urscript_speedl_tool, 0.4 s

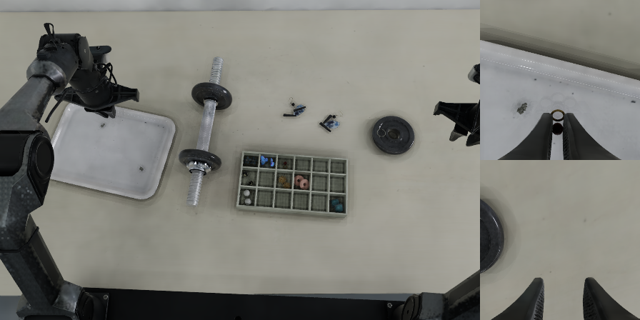R 433 749 336, 1 100 3, 93 0 -36, 26. L -294 795 422, 2 100 2, 100 -2 0, 7. Camera 855, -1 93 36, 100 1 0

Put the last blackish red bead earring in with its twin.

speedl(in_tool([0.000, 0.000, 0.000, 0.00, 0.00, 0.00]), a=5) # right
rq_move(190) # right
speedl(in_tool([-0.004, 0.019, -0.016, 0.00, 0.01, 0.00]), a=5) # left
rq_move(250) # left
